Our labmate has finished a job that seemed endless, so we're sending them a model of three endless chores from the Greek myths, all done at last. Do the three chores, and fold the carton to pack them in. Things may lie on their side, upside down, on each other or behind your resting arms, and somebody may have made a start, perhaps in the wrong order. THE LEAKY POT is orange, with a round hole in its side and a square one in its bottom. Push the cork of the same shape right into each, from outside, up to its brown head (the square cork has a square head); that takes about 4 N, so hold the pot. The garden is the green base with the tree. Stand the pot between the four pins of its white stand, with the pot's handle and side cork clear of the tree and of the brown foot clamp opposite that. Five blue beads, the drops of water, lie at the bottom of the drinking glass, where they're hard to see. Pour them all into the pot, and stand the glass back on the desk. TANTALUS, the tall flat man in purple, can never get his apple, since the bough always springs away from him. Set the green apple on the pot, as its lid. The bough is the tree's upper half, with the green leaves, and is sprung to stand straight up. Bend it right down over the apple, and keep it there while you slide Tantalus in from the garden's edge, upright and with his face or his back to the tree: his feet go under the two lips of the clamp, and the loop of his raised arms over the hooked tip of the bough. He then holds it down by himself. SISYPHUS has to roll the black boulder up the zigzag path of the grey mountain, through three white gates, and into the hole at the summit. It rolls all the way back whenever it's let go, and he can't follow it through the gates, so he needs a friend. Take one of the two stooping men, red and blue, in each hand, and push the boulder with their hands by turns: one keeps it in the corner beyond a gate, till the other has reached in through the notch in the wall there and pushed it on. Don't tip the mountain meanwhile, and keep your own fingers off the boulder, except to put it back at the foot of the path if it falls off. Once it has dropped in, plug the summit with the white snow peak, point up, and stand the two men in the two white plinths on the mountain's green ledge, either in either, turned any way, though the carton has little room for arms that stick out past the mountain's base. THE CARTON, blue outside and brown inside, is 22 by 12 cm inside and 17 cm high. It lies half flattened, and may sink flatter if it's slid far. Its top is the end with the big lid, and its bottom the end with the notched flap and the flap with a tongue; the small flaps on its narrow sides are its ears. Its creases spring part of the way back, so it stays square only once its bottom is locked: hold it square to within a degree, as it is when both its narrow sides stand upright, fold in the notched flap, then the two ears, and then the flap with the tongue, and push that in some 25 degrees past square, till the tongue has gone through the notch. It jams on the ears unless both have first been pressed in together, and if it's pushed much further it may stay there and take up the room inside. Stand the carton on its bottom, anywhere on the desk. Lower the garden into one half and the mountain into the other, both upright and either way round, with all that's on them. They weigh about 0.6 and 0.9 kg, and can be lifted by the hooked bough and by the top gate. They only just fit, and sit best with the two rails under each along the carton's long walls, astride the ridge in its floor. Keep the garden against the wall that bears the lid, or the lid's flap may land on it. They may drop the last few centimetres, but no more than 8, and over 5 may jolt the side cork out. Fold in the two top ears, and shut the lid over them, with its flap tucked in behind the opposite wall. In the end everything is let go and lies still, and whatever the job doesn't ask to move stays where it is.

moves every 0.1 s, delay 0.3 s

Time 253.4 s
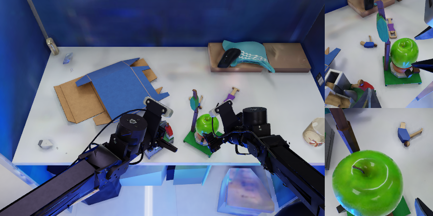C556 R543686358455564562581501559087 L504659346553547570580499440000

R517479520492520500500
R518479519492520500460
R518479519493520501460
R518479519493520501461
R517479519493520501480
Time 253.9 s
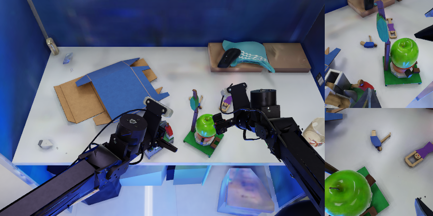C556 R552671365471569566593504537080 L504659346553547570580499440000

R517487520493520500492
R517497522494521500500
R515514522496519500500
R514524522499516499500
R511525521501513499500
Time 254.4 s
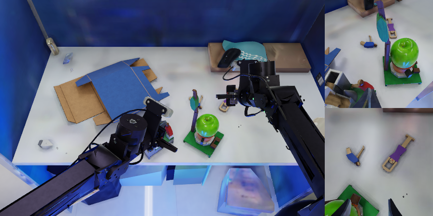C556 R558662375489574566599506510035 L504659346553547570580499440000

R510523523502513499500
R510525524502513499500
R510524524502513499500
R511523524503513499500
R511523525503514499500
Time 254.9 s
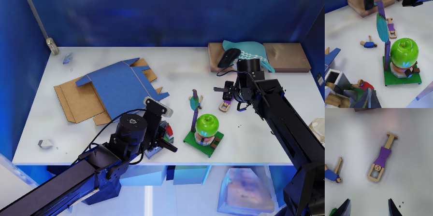C556 R564674386507577563599504484035 L504659346553547570580499440000

R511523524503513499500
R511523523503513499500
R511522524503513499500
R510521522502512498500
R507513513502509499500
